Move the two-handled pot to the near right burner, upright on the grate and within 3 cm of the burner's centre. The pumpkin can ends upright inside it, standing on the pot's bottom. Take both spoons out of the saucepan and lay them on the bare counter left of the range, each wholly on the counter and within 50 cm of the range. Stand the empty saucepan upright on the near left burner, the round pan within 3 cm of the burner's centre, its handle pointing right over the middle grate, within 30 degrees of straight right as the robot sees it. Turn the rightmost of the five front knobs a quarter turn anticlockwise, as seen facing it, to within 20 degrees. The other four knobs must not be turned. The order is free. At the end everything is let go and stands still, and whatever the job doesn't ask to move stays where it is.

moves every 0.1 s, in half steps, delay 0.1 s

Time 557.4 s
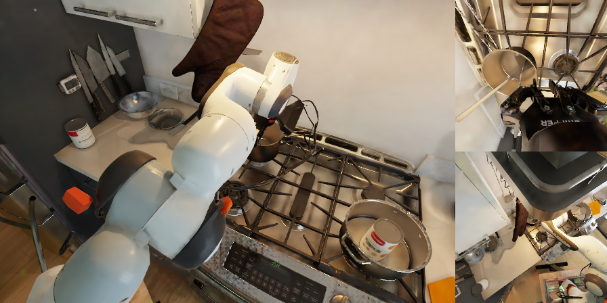C545 R523656419485598516455507411038e471589305

R510494507492504498500
R508494507493506496500
R508494507493506496500
R509494505493506496500
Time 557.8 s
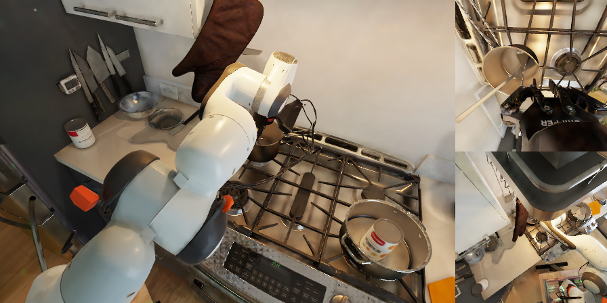C545 R522657422485598515455507411038e472591307

R512490499493506496500
R512490495493504496500
R514488492493504496500
R513488489493504496500
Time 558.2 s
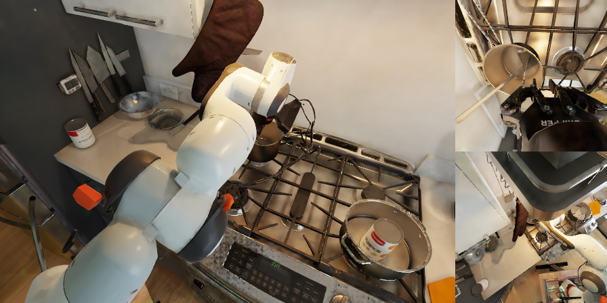C545 R522658423485598516455507411038e472592308

R513488489493504496500
R511488488493504496500
R509488491493504496500
R506490494495504497500
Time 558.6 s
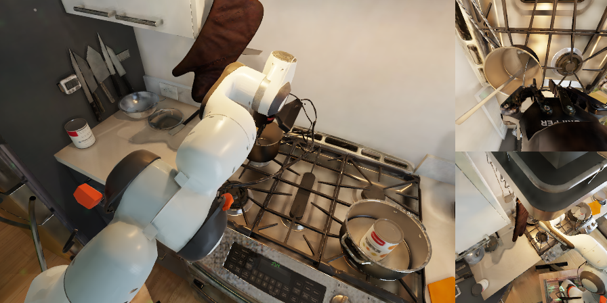C545 R523657422486598513454506411038e472592309

R502494496
hold
hold
hold
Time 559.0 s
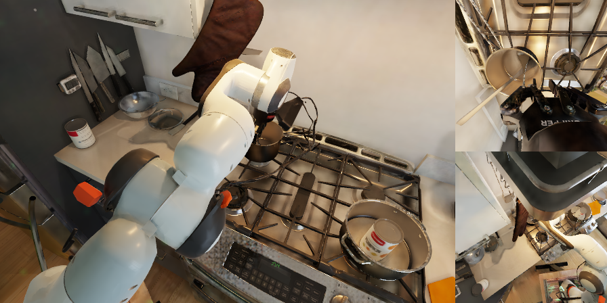C545 R523656422487598512453505412038e471592309

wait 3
R496506498
R495512497
R493518496
R493520496
R493522496
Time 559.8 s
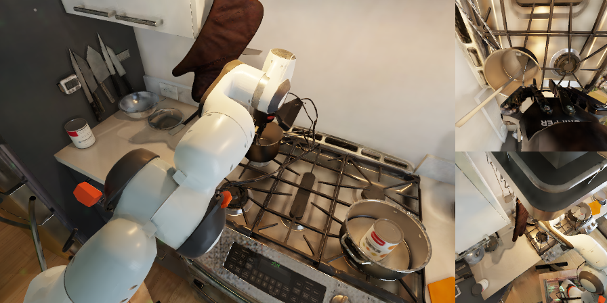C545 R522658421487598511453504412038e471592309

R495522497
R497522501
R499524502
R499524502
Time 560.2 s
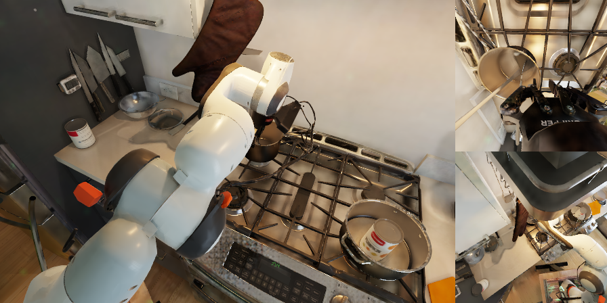C545 R522660421486598510454503411038e471592309

R501522503
R500522504
R500522504
R500520504
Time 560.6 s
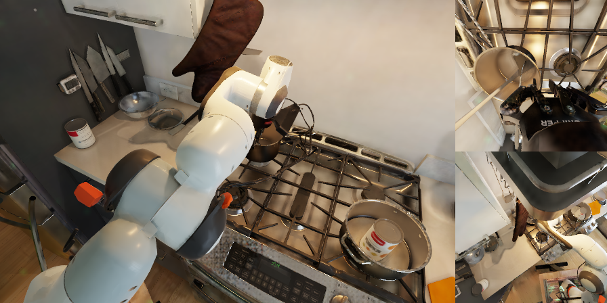C545 R521663421486598510454503411038e472592309

R502520505
R502522505
R502520505
R502522505
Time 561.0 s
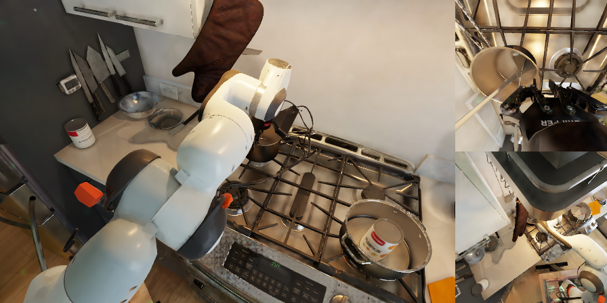C545 R521665421486598510454503411038e472592309

R501524507
R502522508
R502524508
R502524508
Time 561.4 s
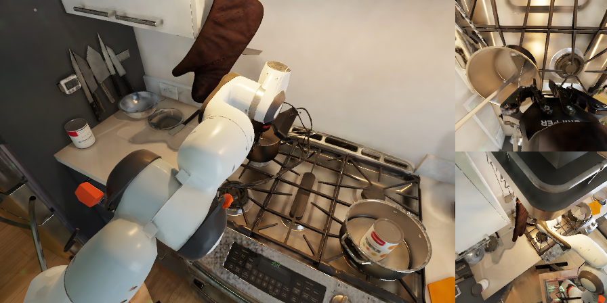C545 R521667421486599510454503411038e472593309

R502522508
R501520507
R501520507
R501516507
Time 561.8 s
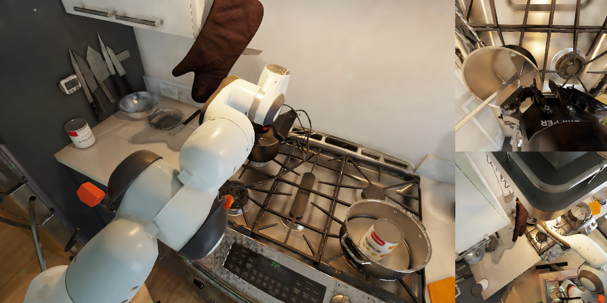C545 R520669422486599510454503411038e472593309

R502512508
R503510506
R503508506
R503508506505500498462
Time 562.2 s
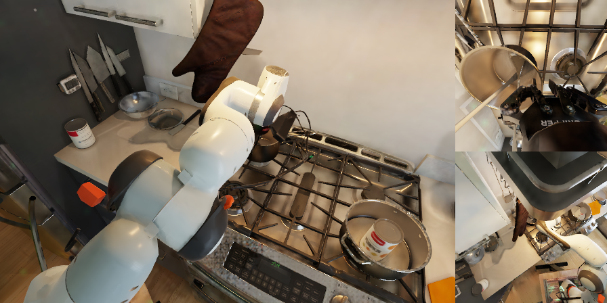C545 R520670422486599510454502411038e472593309

R503508506505500498462
R503506504504500500464
R501504503503500499475
R497500501502500501485
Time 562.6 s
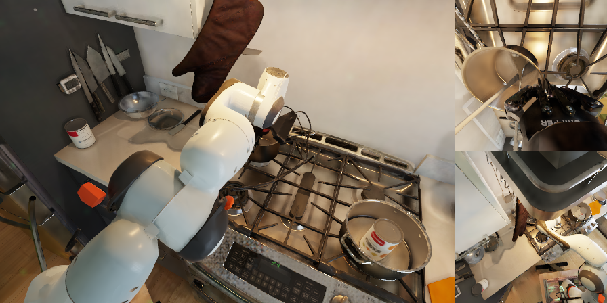C545 R521670423487598513453505412007e472593309

R495500497500498500493
R495500497500498500493
R495500497500498500493
R496500498
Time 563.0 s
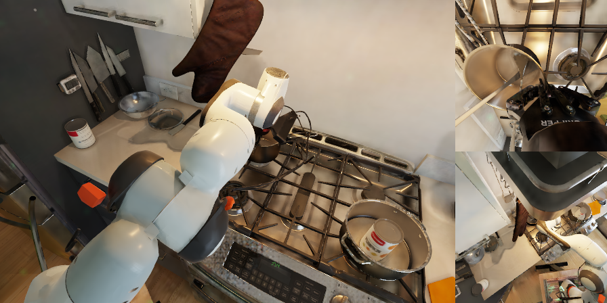C545 R521670423487598513453505412007e473593308

R496500498
R496500498
R496500498
R496500498
R496500498
hold
R500500500
hold
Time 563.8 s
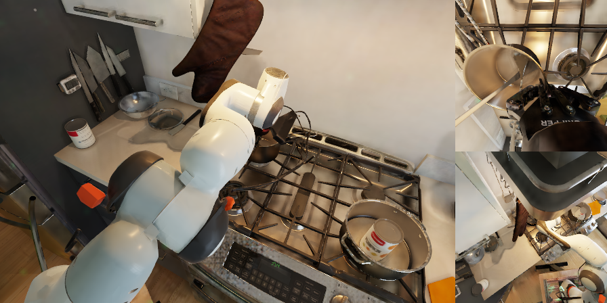C545 R521670423487598513454505411007e472592307

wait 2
R500488500
R500474500
R491456488500504500493
R483436477
R467434452500510500493
R454434434502516501493
R460434444503518499493
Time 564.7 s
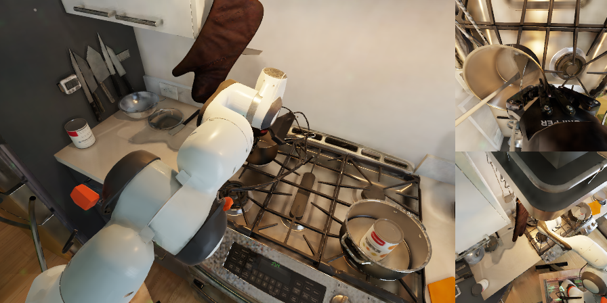C545 R516669416485598510453502412007e470587303

R460438440505520496493
R457440440506522494493
R465442456508520493493
R461442449508520493493
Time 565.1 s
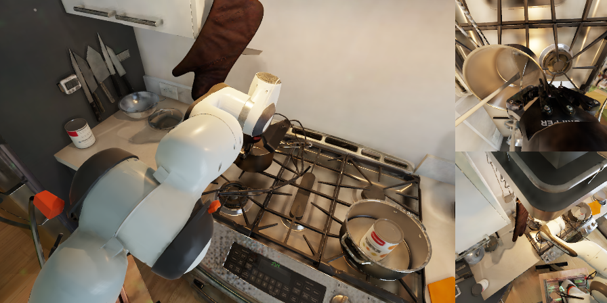C545 R509669406485598510447500415007e464578296

R459440446508522493493
R467440460508518493493
R466440454507518492493
R461440449507518490493
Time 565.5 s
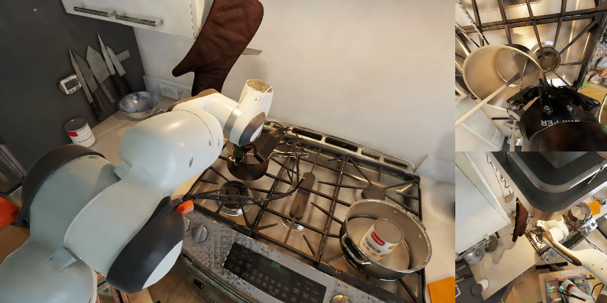C545 R502669397485598511441500419007e453570290

R470442463509516491493
R467442457507516490493
R464442453508516489493
R472442467508514489493
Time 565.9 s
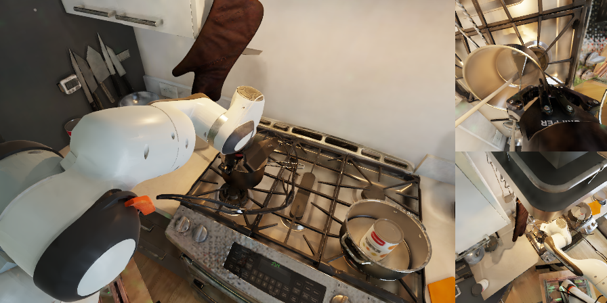C545 R497668389485598512436499423007e442565287

R469442460507514488493
R466440461507514488493
R473440474508512489493
R476444478508510489493
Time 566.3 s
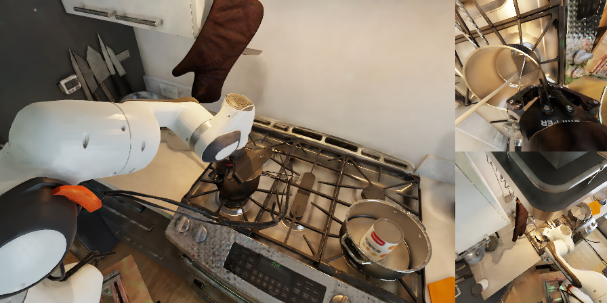C545 R491668380486598512431499427007e427561286

R477448483508508489493
R485448499510506490493
R490456510509504491493
R494464524509502491493
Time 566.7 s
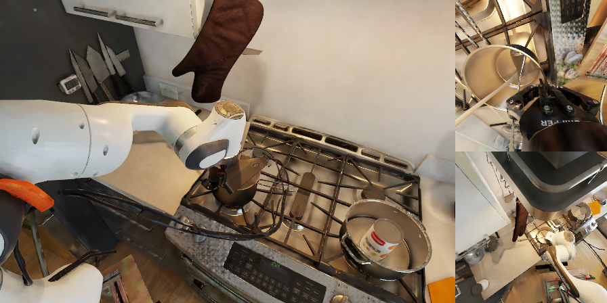C545 R488669373489599511428500430007e416561286

R496468532510500494493
R498472538512498495493e498498492
R497472539511498497493
R498474542511498497494
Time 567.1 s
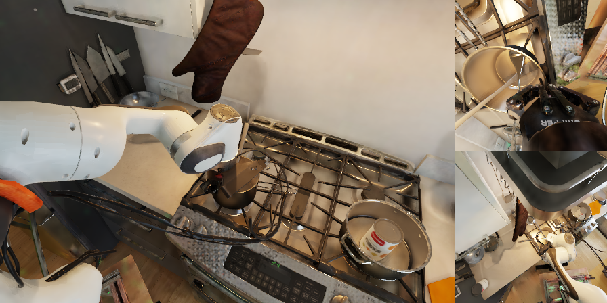C545 R488670372491599512427501431007e414561286

R497476544510498499494
R497482544510498499494
R497484544510498499494
R497488544510498499494
R497490544510498499494
R497492544510498499494
R497492544510498499494
R496492541510498499494
R496492541510498499494
R496492541510498499494
R496492541510498499494
R496492541510498499494
R496492541510498499494
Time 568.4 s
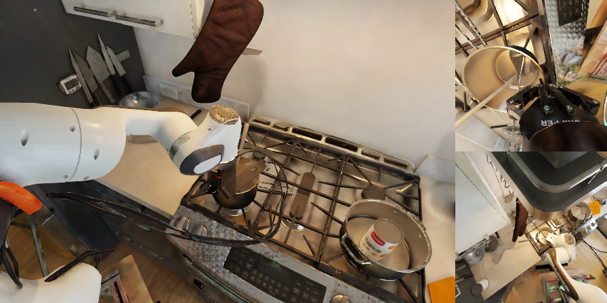C545 R488670372491599512428502431007e414561285

R496492541510498499494
R496484537510498499494
R497474530510498499494
R497466530510498499494
R496458532508498498494
R496462537508498498494
R497464544508498498494
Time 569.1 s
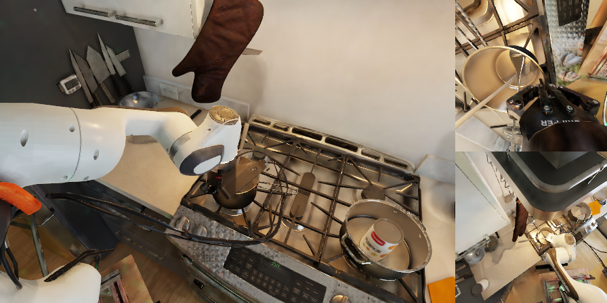C545 R488670372491599512428502431007e414560285

R497470544508498498494
R496474546508498498494
R496480546508498498494
R496484546508498498494
R496486546508498498494
R496490546508498498494
R496492546508498498494
R497494544508498498494
R497494544508498498494
R495494543507498499494
R495494543507498499494
R495494543507498499494
R495494543507498499494
R495494543507498499494
R495494543507498499494
R495494543507498499494
R495480543507498499494
R495466543507498499494
R495454543507498499494
R495440543507498499494
R495440543507498499494
R495440543507498499494
R495440543507498499494
R495440543507498499494
R498442542507498499494
R501450537508500498493
R508458532508500498493
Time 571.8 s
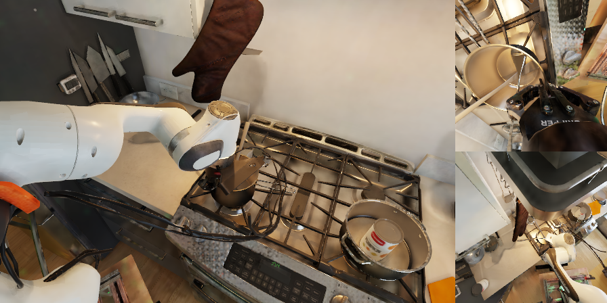C545 R486667375490599513429502430007e413560285

R510470519506502497493
R507486508
R504498500
R501506498
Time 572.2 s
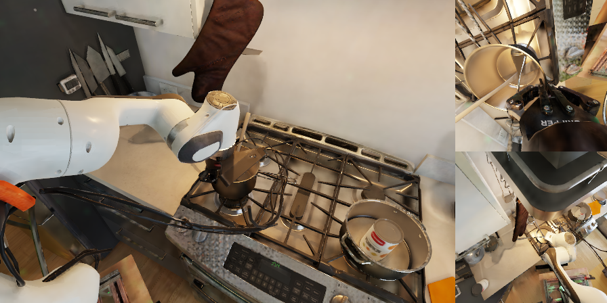C545 R487662378491598516428505431007e413560285

R499506497
R499506497
R499514497
R499520497
R501526498
R504528502
R504528505
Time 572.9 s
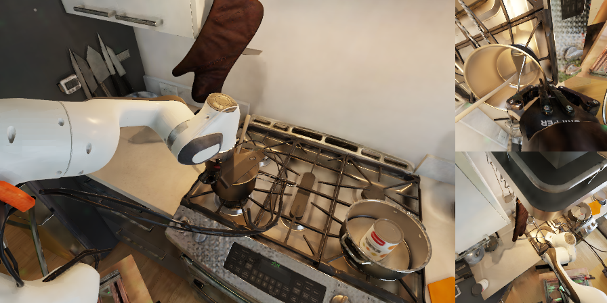C545 R486665376490598515428503431007e413560285

R507528508
R508528511
R508526514
R508524514
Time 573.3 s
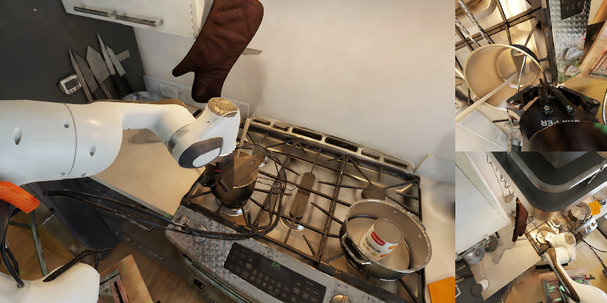C545 R486667376490598515428503431007e414560285

R508522514
R508520511
R508520511
R509518509
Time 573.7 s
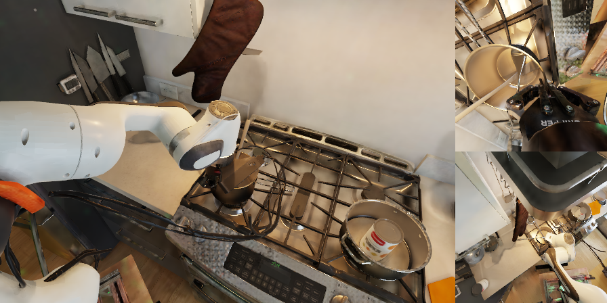C545 R486668376490598515428503431007e415560285

R509514509
R509512509
R510512510
R510512510503498495493
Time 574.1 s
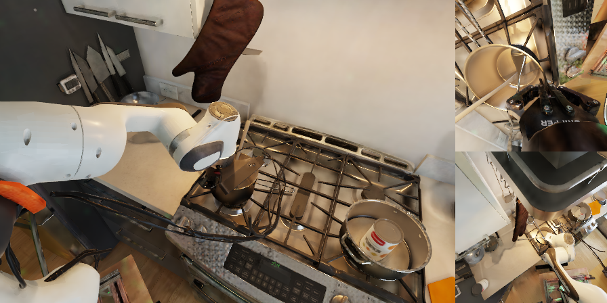C545 R486669376490598515428503431007e415560285

R507510508
R505508503
R504504500
R505502498
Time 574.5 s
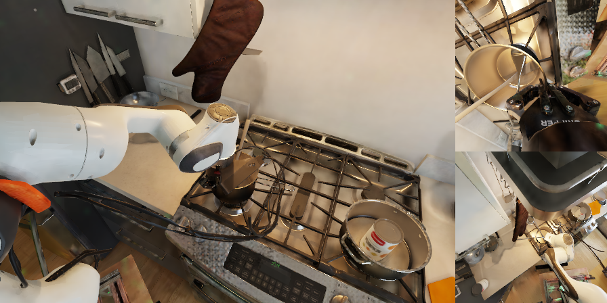C545 R487670378491598517428505431007e416560285

R504502497
R502502496
hold
hold
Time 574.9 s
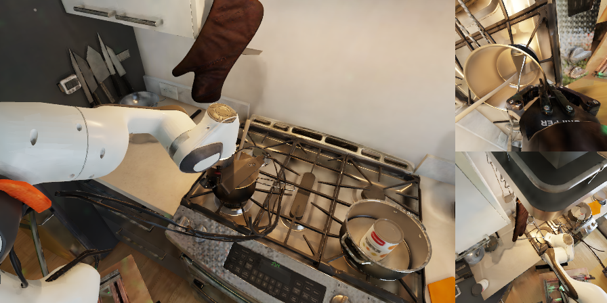C545 R487670377492598516428505431007e416560285

hold
R500500500500498500531
R500500500500498500531
R498500499499500502530
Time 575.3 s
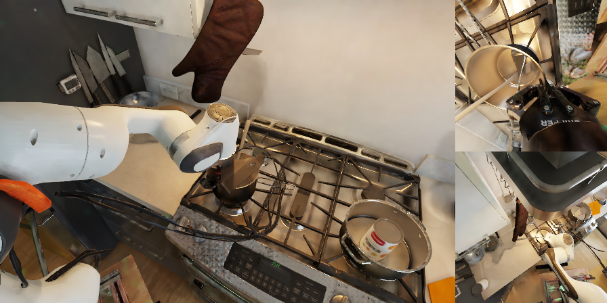C545 R488669379493598518428508431022e416560285

R491510491496500503521
R488516484495500504511
R488518484494500506500
R488516484495500504500
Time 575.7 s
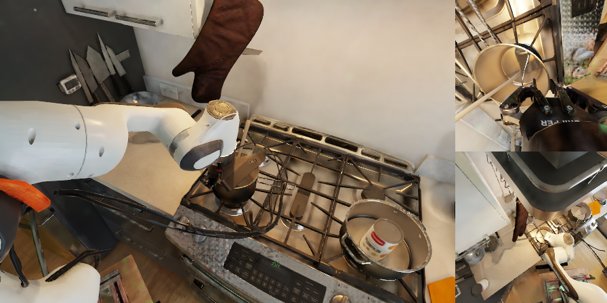C545 R489668379493598518428508431039e416560285

R491514488495500504500
R492508493
R495504497
hold
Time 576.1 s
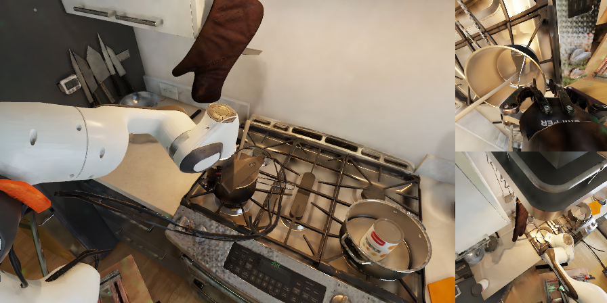C545 R487670377492598516429505430039e416560285

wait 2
R502484501
R504468497
R506430494
R511398488
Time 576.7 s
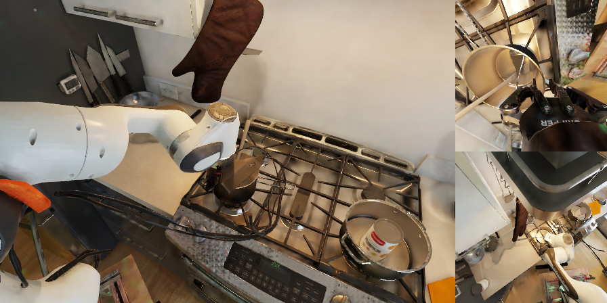C545 R487669377491598515429504430039e415560285

R510392510511504508500
R506400535521508516500
R498430563532510524500
R496456580537510532500
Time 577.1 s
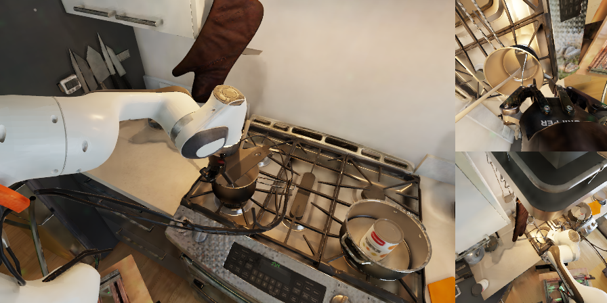C545 R489654380486596523425505434039e415560284

R495474588538510534500
R496482596539510537500
R498484599541510538500
R503484599540510535500
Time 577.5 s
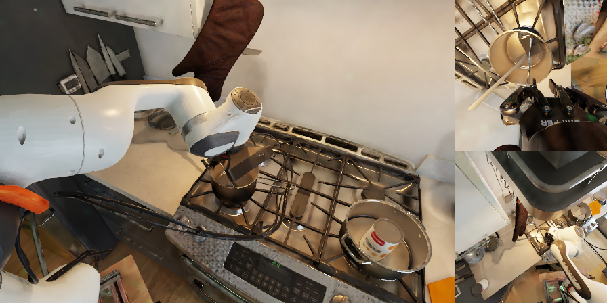C545 R488652389474589537421502439039e421560285

R506486581533508527500
R507490572528506520500
R505494566524506515500
R502496563523506512500
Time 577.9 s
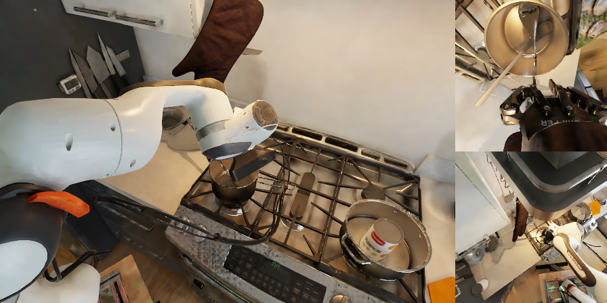C545 R487652397464580547419498442039e429561285

R503498558520506509500
R505498550519506508500
R504500543514506503500
R502502538512506502500
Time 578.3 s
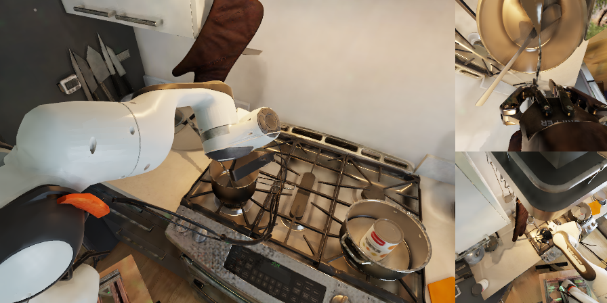C545 R486652402461576552418497443039e434562286

R502504535511504501500
R500506534510504499500
R501506532510504499500
R503502529510504499500
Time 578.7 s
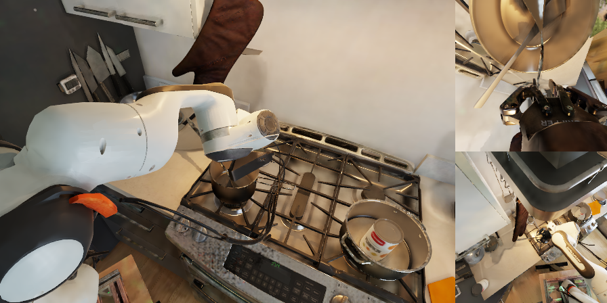C545 R485654405461575553418497443039e435562286

R505500523509504500500
R506498522507504499500
R507496520508504498500
R507496520508504498500
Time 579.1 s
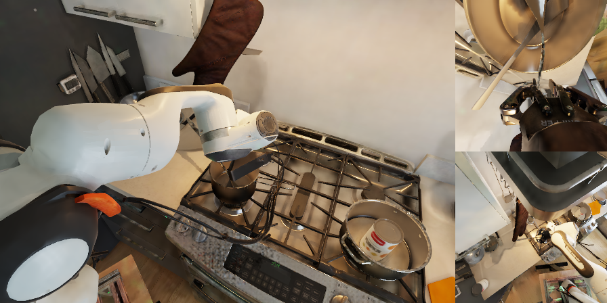C545 R486654405461575554418497444039e436562286

R505496516507502499500
R503498511
R503500504
hold
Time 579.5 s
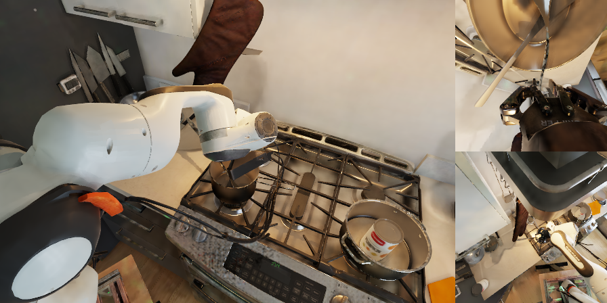C545 R486654408462573556417499444039e437563287

hold
hold
hold
hold
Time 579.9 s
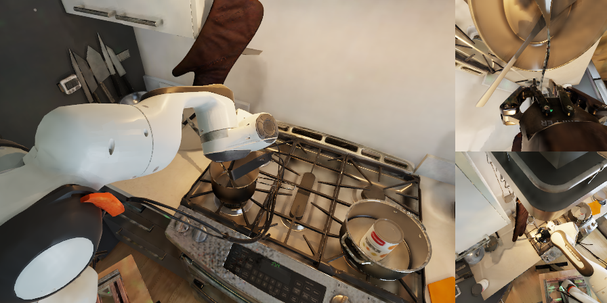C545 R486654408462573557417500444039e437563287

hold
R496504500
R493508501
R490512501498502499500
R489516503
R488520505
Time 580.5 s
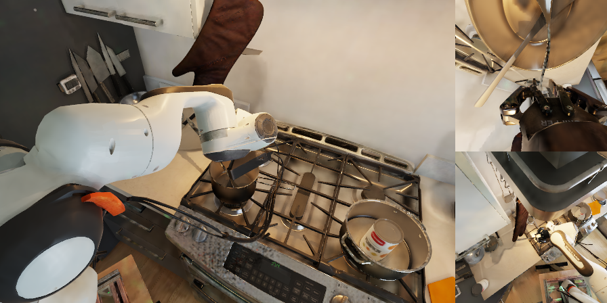C545 R485654409462573557417500444039e437563287

R488520501
R490522501
R490522501
R490520501
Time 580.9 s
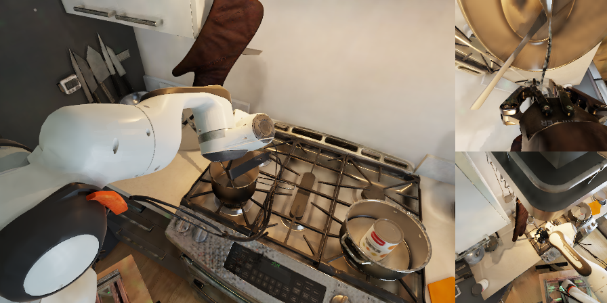C545 R484656410462573557417500444039e438563287

R489522503
R488522505
R490520501
R490518501
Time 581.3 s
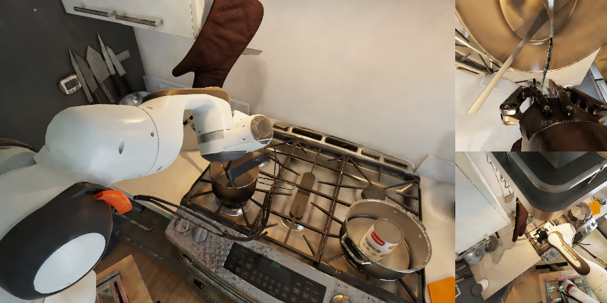C545 R484658411462573557417500444039e439563288

R491516500
R492514498
R492512498
R493512496
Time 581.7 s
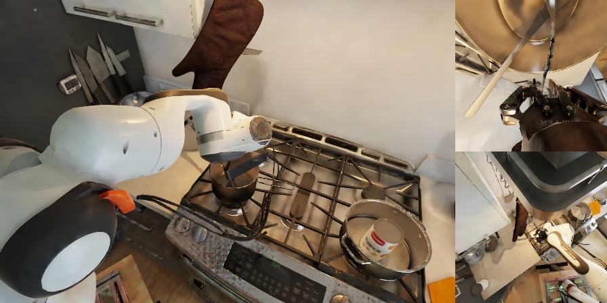C545 R483658411462573557417500444039e440564288

R494510494
R494510494
R494510494
R496508495498502499462
R498504495498502499462
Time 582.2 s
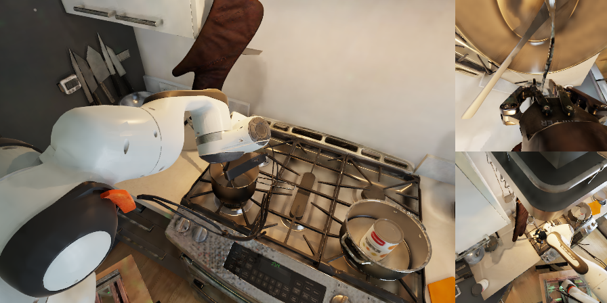C545 R482660412462573557417500445036e440564288

R500502496498502499464
R503498495500502500475
R503496495500502500485
R502496496500500500492
